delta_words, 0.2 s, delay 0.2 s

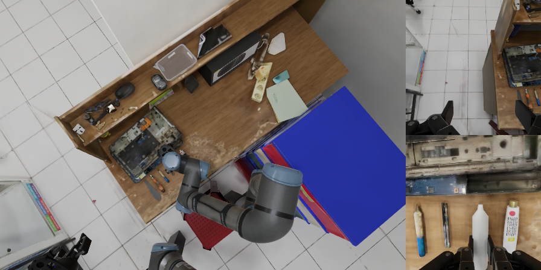R -125 1305 57, 0 100 0, 77 0 64, 22. L -455 925 -236, -26 88 40, 81 -3 59, 87. Camera 1345, 0 99 16, 100 0 0

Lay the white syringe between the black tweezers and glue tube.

R left 1 down 1 near 4 ccw 2 close 22 L open 1
